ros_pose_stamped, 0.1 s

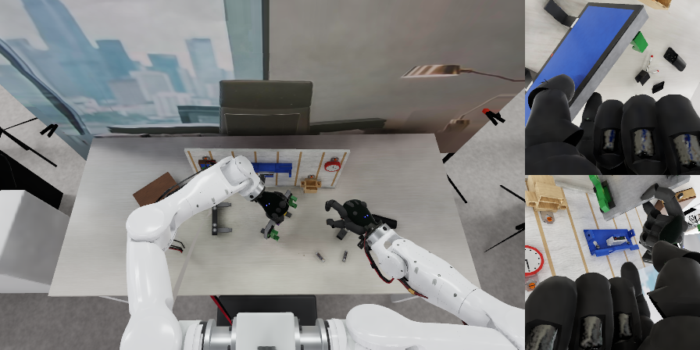R 358 -206 279, 5 85 -52, -99 -2 -14, 22, tips -17 -132 192, -8 -160 191, -19 -118 105, -9 -115 98, 5 -116 88. L 421 -48 152, 17 -6 -98, -51 -86 -3, 22, tips -17 141 198, -11 164 191, -13 122 113, 1 121 103, 13 122 90. Camera 22 -5 1233, 45 1 -89, -2 -100 -2
right_pose: {position: {x: 0.3584, y: -0.2059, z: 0.2793}, orientation: {x: -0.647, y: 0.583, z: 0.305, w: 0.385}}
right_gripper: {position: 0.0225}
right_thumb: {thumb_x: -0.0172, thumb_y: -0.1318, thumb_z: 0.1916}
right_index: {index_x: -0.0076, index_y: -0.1596, index_z: 0.1908}
right_middle: {middle_x: -0.0191, middle_y: -0.1175, middle_z: 0.1046}
right_ring: {ring_x: -0.0085, ring_y: -0.1154, ring_z: 0.0983}
right_little: {little_x: 0.0047, little_y: -0.1162, little_z: 0.0880}
left_pose: {position: {x: 0.4210, y: -0.0477, z: 0.1524}, orientation: {x: 0.960, y: -0.266, z: 0.091, w: 0.008}}
left_gripper: {position: 0.0216}
left_thumb: {thumb_x: -0.0167, thumb_y: 0.1406, thumb_z: 0.1983}
left_index: {index_x: -0.0115, index_y: 0.1642, index_z: 0.1908}
left_middle: {middle_x: -0.0129, middle_y: 0.1218, middle_z: 0.1133}
left_ring: {ring_x: 0.0013, ring_y: 0.1210, ring_z: 0.1028}
left_little: {little_x: 0.0133, little_y: 0.1220, little_z: 0.0905}

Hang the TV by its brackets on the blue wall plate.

right_pose: {position: {x: 0.3584, y: -0.2058, z: 0.2792}, orientation: {x: -0.647, y: 0.583, z: 0.305, w: 0.385}}
right_gripper: {position: 0.0249}
right_thumb: {thumb_x: -0.0164, thumb_y: -0.1323, thumb_z: 0.1913}
right_index: {index_x: -0.0072, index_y: -0.1587, index_z: 0.1902}
left_pose: {position: {x: 0.4202, y: -0.0478, z: 0.1437}, orientation: {x: 0.960, y: -0.266, z: 0.090, w: 0.008}}
left_gripper: {position: 0.0232}
left_thumb: {thumb_x: -0.0160, thumb_y: 0.1409, thumb_z: 0.1981}
left_index: {index_x: -0.0112, index_y: 0.1636, index_z: 0.1905}
left_ring: {ring_x: 0.0012, ring_y: 0.1210, ring_z: 0.1026}
left_little: {little_x: 0.0132, little_y: 0.1220, little_z: 0.0904}
